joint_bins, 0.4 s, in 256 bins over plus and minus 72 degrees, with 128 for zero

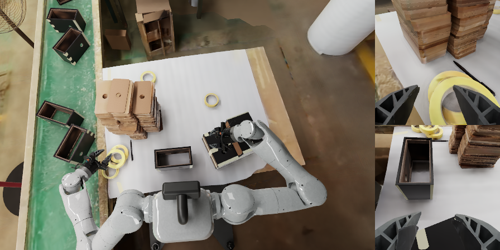R joints -28 -2 27 -125 43 26 61, 308 -166 239, 7 61 -79, 100 -3 6, 48. L joints 135 -51 -135 -98 -26 11 -58, 300 442 91, 71 -41 -57, -50 -87 0, 48. Camera 46 -18 1278, 32 -2 -95, -5 -100 0

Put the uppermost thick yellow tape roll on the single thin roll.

128 128 128 128 128 128 128 152 126 128 131 131 129 125 129 154
